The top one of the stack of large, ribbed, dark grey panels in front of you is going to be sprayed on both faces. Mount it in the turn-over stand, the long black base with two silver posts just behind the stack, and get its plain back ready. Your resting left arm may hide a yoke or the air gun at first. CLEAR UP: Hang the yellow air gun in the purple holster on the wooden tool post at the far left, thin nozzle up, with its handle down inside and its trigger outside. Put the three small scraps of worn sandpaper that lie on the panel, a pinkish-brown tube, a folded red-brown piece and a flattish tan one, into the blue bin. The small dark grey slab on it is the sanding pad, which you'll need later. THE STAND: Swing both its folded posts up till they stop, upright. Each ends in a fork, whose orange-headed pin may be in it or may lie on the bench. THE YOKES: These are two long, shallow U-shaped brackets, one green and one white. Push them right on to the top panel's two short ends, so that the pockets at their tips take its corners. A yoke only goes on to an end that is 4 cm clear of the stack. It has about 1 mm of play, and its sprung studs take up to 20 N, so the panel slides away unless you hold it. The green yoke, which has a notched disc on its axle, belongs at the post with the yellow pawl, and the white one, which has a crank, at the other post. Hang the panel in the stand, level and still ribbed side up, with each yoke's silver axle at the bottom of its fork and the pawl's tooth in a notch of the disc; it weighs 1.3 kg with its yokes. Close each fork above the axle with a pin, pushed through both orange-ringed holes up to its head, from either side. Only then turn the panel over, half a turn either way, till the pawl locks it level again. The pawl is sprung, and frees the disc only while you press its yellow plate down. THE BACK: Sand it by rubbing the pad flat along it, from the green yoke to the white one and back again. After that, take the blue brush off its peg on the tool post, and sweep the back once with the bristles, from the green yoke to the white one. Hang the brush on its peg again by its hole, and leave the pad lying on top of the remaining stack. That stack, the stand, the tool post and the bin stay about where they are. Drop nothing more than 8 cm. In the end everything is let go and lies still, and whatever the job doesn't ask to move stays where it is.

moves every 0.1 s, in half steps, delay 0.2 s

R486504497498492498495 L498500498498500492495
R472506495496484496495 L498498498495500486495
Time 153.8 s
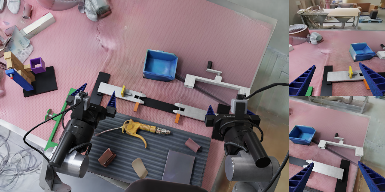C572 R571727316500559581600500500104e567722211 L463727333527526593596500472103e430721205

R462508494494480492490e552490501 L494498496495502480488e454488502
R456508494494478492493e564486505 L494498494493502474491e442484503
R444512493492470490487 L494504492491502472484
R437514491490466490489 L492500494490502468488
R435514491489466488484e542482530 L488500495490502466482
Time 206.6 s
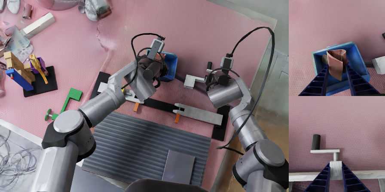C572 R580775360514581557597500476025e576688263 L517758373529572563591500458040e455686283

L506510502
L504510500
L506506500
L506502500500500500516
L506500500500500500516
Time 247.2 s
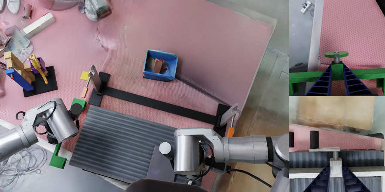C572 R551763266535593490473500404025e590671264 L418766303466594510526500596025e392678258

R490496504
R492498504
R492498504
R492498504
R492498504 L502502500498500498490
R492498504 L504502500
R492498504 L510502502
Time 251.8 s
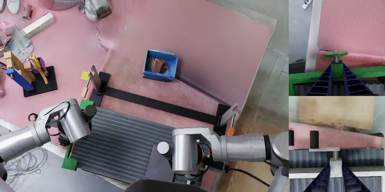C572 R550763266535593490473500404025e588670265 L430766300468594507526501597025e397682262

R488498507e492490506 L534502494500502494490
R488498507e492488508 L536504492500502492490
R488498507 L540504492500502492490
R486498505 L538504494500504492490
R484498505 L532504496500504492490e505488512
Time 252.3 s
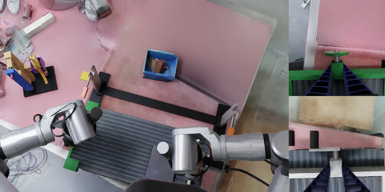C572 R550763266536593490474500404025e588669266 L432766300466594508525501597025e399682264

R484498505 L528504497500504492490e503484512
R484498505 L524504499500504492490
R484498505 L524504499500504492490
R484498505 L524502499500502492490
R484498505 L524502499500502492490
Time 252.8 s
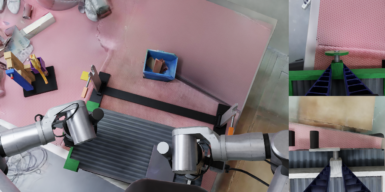C572 R550763266536593490473500404025e588669266 L432766300466594508526501597025e399680266

R484498505 L524502499500502492490
R484498505 L524502499500502492490
R484498505 L524502499500502492490
R484498505 L524502499500502492490
R484498505 L524502499500502492490
R484498505 L524502499500502492490
R486490505 L524494497500502492490
R490484502 L522486497500502494490
R500464504 L522464501
R508448506 L520444503
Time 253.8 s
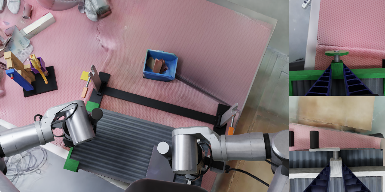C572 R551761265535593489473499404025e590665265 L432764299467594507525502597025e399677267

R519428519 L529422517504502496490
R525416525 L535410528e516450535
R530408535 L540404540504502500490e524444543
R530406537 L538404540
R532406542 L540406544
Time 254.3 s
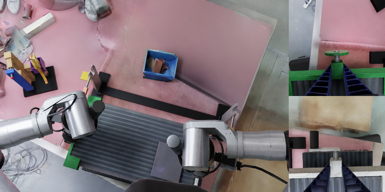C572 R557742269534594490473499404025e596654262 L438744303466594507526502597025e402669272

R532408544 L540406548506500500490
R535420558 L543416562e544448538
R535430568502504500490 L544426572e552444538
R530452573e494460496 L538448576
R525470569e488468503 L534470572
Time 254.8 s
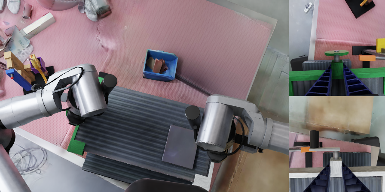C572 R565723281534594490474499403025e600644258 L446724314465593508526501596025e411660280

R523480563 L531482567
R519490565 L527488567e551472522
R517496567 L525496569e553470519
R515498563 L523496565
R510498540e482486509 L518496541
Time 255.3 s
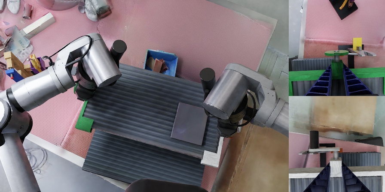C572 R571720298534594490473500404025e596640260 L453721331465593509527501596025e423654286

R508498532e484482507 L516496535
R510496534 L516498537e536478508
R508496532 L516498535e536474506
R503496526 L512494531
R503496520 L511496525
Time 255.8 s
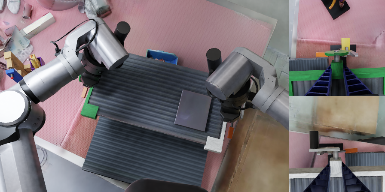C572 R574720307534594490473500404025e592639263 L455721341466594508526501596025e432652289

R503496518 L511496519
R503496514 L511496517
R503498512e490484500 L511496515e520484501
R503498512e490484500 L511496515e520482501
R501494512 L509494518
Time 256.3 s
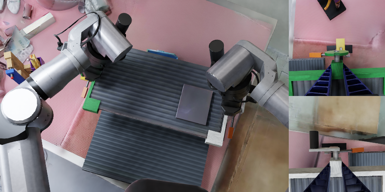C572 R575720311534594490473499404025e589640265 L457721344466594508526501597025e437650290

R501496512 L509496516
R500496508 L506498510
R498496502 L506496506
R498496500 L506496504
R498496500 L506496504
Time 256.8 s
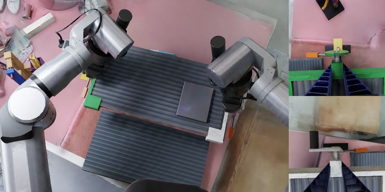C572 R575720313534594490473500404025e588639265 L457721346466594508526501597025e440649290

R498496500 L506496504
R498496500 L506496504
R498496500 L506496504
R498496502 L506496506
R498496502 L506496506
R498500502 L508500506
R498504502502500502490 L508504508
R498518502 L508516508502502496490
R498526500500500504490 L508528508
R498532500 L508532506
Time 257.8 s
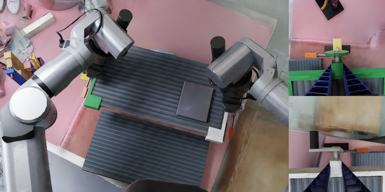C572 R575722313533594491473501404025e588640266 L457723347466594509526500597025e441650290

R498534500 L508534504
R498532500 L506532504
R498526498 L506526504
R498520500 L506520504
R498510500 L506510504
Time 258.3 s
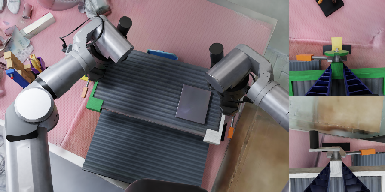C572 R575730313532594491473500404025e588643266 L457731347467594509527500596025e441654290

R498508500 L506508504
R498510502 L506510504
R498512500 L506510504
R498510500 L506510504e506496500
R498510500 L506510504
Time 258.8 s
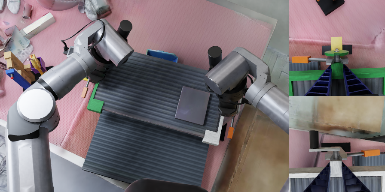C572 R575733313532594491473500404025e588645267 L457734347467594509527500596025e441655290

R498510502 L506506504
R498506500 L506508504
R498502500500500500518 L506506504500500498518
R498502500500500500518 L506506504500500498518
R500502500500502500515 L506506502500500498514
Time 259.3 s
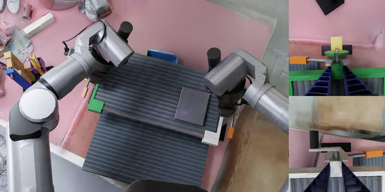C572 R575735313532594491473500404027e588646267 L458736348467594509527500596027e442655290

L504504500
L504504500
L504502500
L504502500
L504502500
L504502500
L504502500
L502502500
L502502502
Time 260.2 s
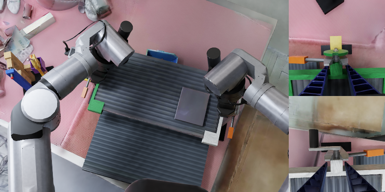C572 R575735313532594491472500404042e588646267 L458736348467594509526500596041e442656291

hold
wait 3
R500486500 L502486500
R500472500 L502472500
R500442500502492500500 L500442498502508500500
R500422496504484500500 L492422496504516502500
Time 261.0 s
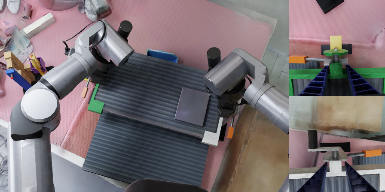C572 R575733313532594490471500404042e589644266 L459734348468594509527500596041e440654290

R498440492506474500500 L490438490508526502500
R497466486506464500500 L489464485508534502500
R497482480504462500495 L485482483508536502495
R497486482504462500495 L487486485508538502495
R497492482504462500494 L485492483508538502495
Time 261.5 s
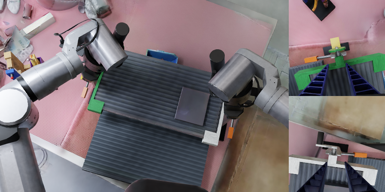C572 R575721310533594501495503400040e594637261 L457722345472593521549495587039e428646287

R497492482506462500500 L487494481508536502500
R497494482506462500500 L485496481508536504500
R497496482506462500500e533502470 L485498483508536504500
R497496482504464500495e533506470 L485498483508536502494
R497500478504464500495 L485498481508536502494
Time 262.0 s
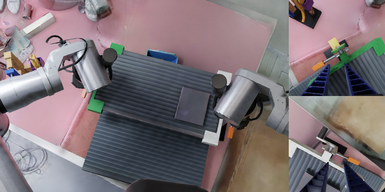C572 R575720305531594517530507405035e602634253 L454720341481591537576490565035e414642281

R497498480506462500500 L483498481508536502500
R499500478504462498500 L483500481508536502500
R499498478504464498500 L483500481508534504500
R497498478504464500500 L485500481506534504500e456502460
R499500478504464500500 L485500481506534502500e456502456
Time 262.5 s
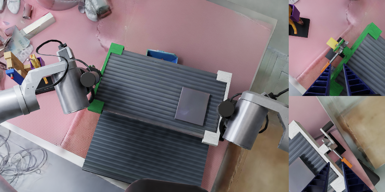C572 R574720299523592530563510423031e610634243 L452720335496588548594487531030e400640270

R499500480504464500500 L485498483508534502500
R497502480504464500500 L485500483510536502500
R499506482504464500500 L485504485508534502500
R499514484504464500500 L483516487506534502500
R499520488504466500500 L488520491506532502500
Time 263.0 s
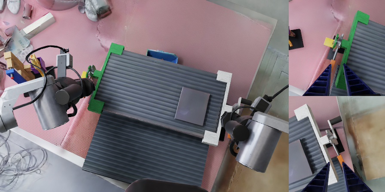C572 R574720295513591539583512446031e615634234 L450720332512584553599486500030e392639261

R500514490502480500500 L488516493504518502500
R502512494500488498500 L492514496502510502500
R500512500502488498500 L494514498502510502500
R500514498502488500500 L492514500502510502500
R500512498500490500500 L490512502504508502500
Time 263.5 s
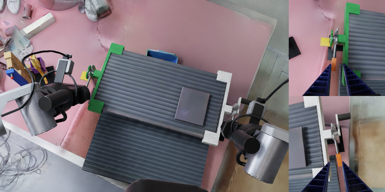C572 R573724294505590543593512464030e618635228 L450724330523582552597486479030e388639256

R502510498500490500500 L490512502504508502500
R502510502502490500500e506512492 L490514500502508504500
R502510500502492500500 L490512500502506502500
R500504500 L492506500
L488504503
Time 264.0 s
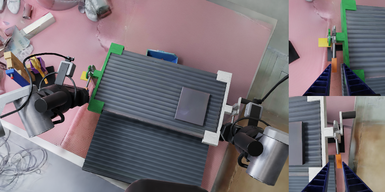C572 R573727294501590544595512472030e619636227 L450726330527581552595487472030e388640255

L490502502
L492502500
L492500500
L492500500
L492500500
L494502500
L494502500
L494500500
L494500500
L494502500
L494502500
L494500500
L494500500
L494502500
L494502500
L494500500
L494500500
L494502500
L494502500
L494500500
L494500500
L494502500
L494502500
R504508498500496500500 L492508500500504502500
R508514496500492500500 L492516498500508502500
R508522494 L490522498
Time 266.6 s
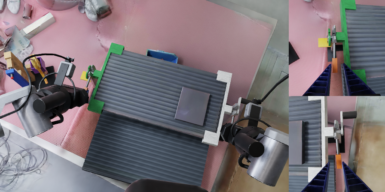C572 R573727294500590545596513474030e619637226 L450727330528581552594487470030e387640255

R504522498 L492522500
R500520498 L492518500
R500516498 L492516500
R500514498 L492514500
R500514500 L492512500
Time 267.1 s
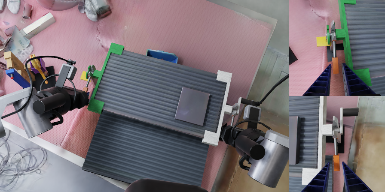C572 R574731293500590544596512476030e620638226 L449732330529581551594487468030e388641256

R500514500 L492512502
R500514498 L494514502
R498510498 L492510500
R498506498500500500470 L492504500500498502470
R500504500500500500470 L492502502500498502470
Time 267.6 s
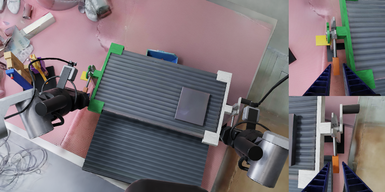C572 R574734293500590545596512476023e620639227 L449734330529581551594487468022e388643257

R500504498498500500484 L494502500500500502485
R500502498498500500487 L494500500500500502487
R500502498498502500487 L494500500500500502487
R500502498498502500487 L496500500500500502487
L496500500
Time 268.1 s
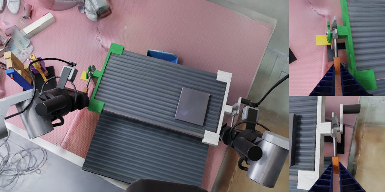C572 R574734293500590545596512476014e620639227 L449734330528581551594487468013e388643257

L496500500
L496500500
L496502500
hold
hold
hold
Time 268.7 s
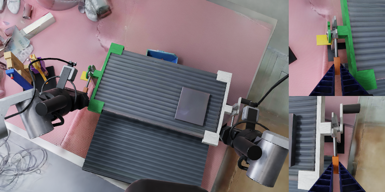C572 R574734293500590544596512476014e619639228 L448734330528581551594488468013e388643257

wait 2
L498500500498498500490
R500500498498500500490 L498498500494498500490
R498498500494502502490 L500494502490498502490
R498494502490502502490 L500492504486496505490
R500488510490502502490 L502488506484496505490
R501488514490502504490 L502486510484496505490
R501486514490502504490 L500490510492498502490
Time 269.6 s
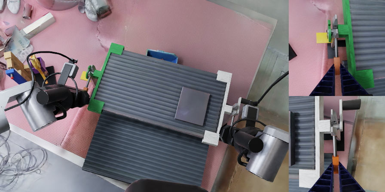C572 R574734293498593536595512473013e619639229 L449733330524588541595487472012e390642260

R499486514492504502490 L500494508
R501490512 L498496504
R501492512 L498496504
R500494508 L498496504
R500494508 L498496504
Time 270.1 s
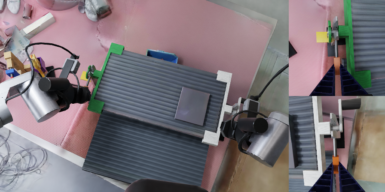C572 R574732294497595530595512470013e618638232 L449733330523589539595487473012e391642262

R500494508 L498496504
R500494508 L498496504
R500494508 L500496504
R500494508 L500496504
R500494506 L500496504
R500496504 L500496504
R500498504 L500496504
L500496504
L500498502
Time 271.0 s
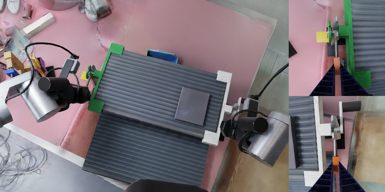C572 R574732294497595531595513470013e618638232 L449733330523589539595487473012e391642262

L500498502
hold
R502498504500500500509 L500498504500500500509
R502500506 L500500506
R502502508 L505500512
R500506510 L508506510
R503506514 L509506512
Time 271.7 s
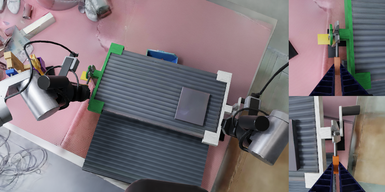C572 R575731297498595532595512471013e617638233 L449732333523588541596487473013e392643263

R503504516 L509508514
R503504514 L509508514
R503504512 L506506510
R502504508 L504506506
R500504502 L502506502
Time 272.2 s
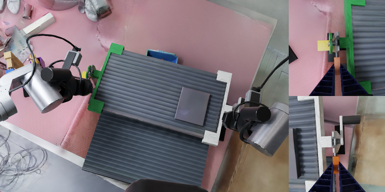C572 R576731301498595532595512471013e616639235 L451732337523588540595487473013e394644266

R498504500 L502506500
R500504502 L504506502
R500504504 L504506504
R500504508 L504506506
R500504506 L504506504
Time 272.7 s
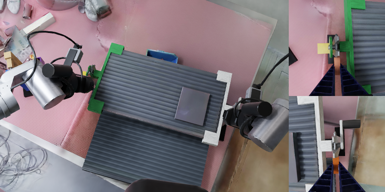C572 R576732303497595532595512471013e616639236 L451732339523589540596487473013e395644267

R500504500498500500515 L502504502500500500514
R498504498498500500515 L502504498500502500514
R496504494498498502508 L502506492498502500508
R498504494 L502508492
R500504492 L504508492
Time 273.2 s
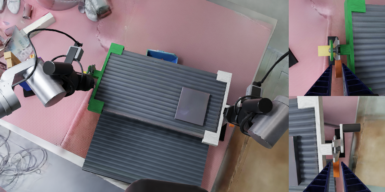C572 R576731305497595532595513471027e616640237 L451731341523588541595488473026e396645268

R500506492 L504508490
R500506492 L506508490
R500506490 L506508490
R500506490 L504508490
R498506490 L504508490
R498508492 L506508490
R498508492 L504508490
R498506492 L504508490
R498508490 L506508490
R498508490 L504508490
R498508490 L504508490
R498508490 L504508490
R498508490 L504508490
R500506492 L504508490
R500504496 L504508492
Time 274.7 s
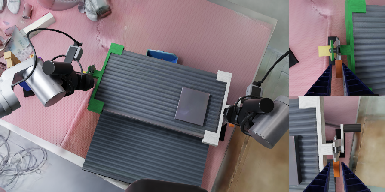C572 R577732305497595532595513471027e616640237 L451731341523588541595487473026e396645268

R500502498 L502506494
L502504496
L500504496
L500504496
L502504496
L502504496
L500504496
L500504496
L500504498
L500504498
L500504498
R500484494 L498496494
R500470490 L496488490
R484440495508500496518 L491468484
